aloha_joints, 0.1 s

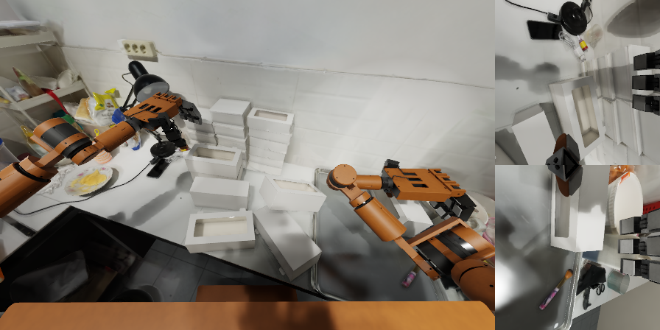R joints 144 -71 -135 -74 -69 129 54, 458 -603 167, 4 -8 -100, 87 49 -1, 89, tips -130 -40 142, -194 -141 127, -170 -171 124, -146 -198 111. L joints -144 -39 -43 105 -20 -21 133, 652 258 311, -8 -9 -99, 94 34 -10, 114, tips -131 41 142, -207 171 113, -183 201 110, -152 225 99. Torso joints 631. Base. Head 0 45. Camera 89 2 708, 72 -1 -70, 0 -100 0
[-2.518, -0.676, -0.751, 1.826, -0.353, -0.370, 2.322, 0.94, -0.131, 0.041, 0.142, -0.207, 0.171, 0.113, -0.183, 0.201, 0.110, -0.152, 0.225, 0.099, 2.508, -1.237, -2.353, -1.287, -1.197, 2.251, 0.950, 0.78, -0.130, -0.040, 0.142, -0.194, -0.141, 0.127, -0.170, -0.171, 0.124, -0.146, -0.198, 0.111, 0.631, 0.000, 0.000, 0.000, 0.000, 0.784]

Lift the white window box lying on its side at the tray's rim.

[-2.518, -0.676, -0.751, 1.826, -0.353, -0.370, 2.322, 0.94, -0.130, 0.041, 0.142, -0.207, 0.171, 0.113, -0.183, 0.201, 0.109, -0.152, 0.224, 0.099, 2.475, -1.231, -2.308, -1.280, -1.193, 2.211, 0.986, 0.78, -0.130, -0.040, 0.142, -0.193, -0.141, 0.127, -0.170, -0.171, 0.125, -0.146, -0.198, 0.111, 0.630, 0.000, 0.000, -0.001, 0.000, 0.784]
